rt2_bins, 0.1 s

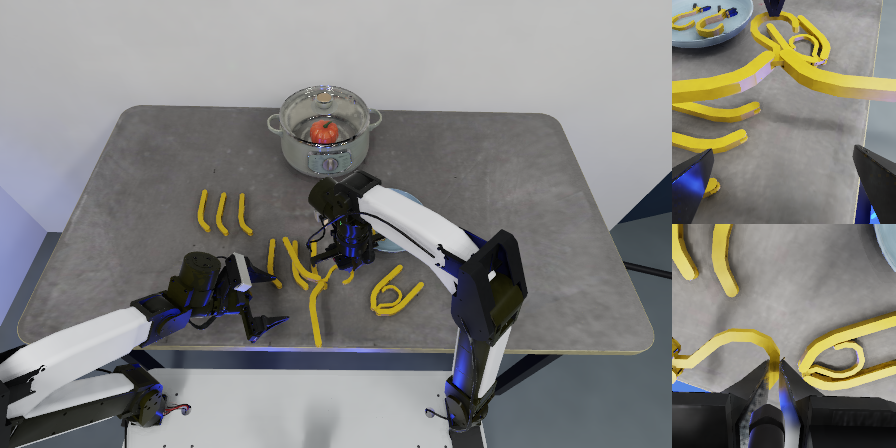R 252 -86 115, -2 -2 -100, 39 -92 1, 5. L 191 64 98, 28 -79 -55, -94 -34 1, 88. Camera -151 -42 852, 57 -1 -82, 0 -100 2

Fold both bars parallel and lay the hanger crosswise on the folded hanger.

0 128 128 128 128 128 128 255 132 120 127 128 129 129 0
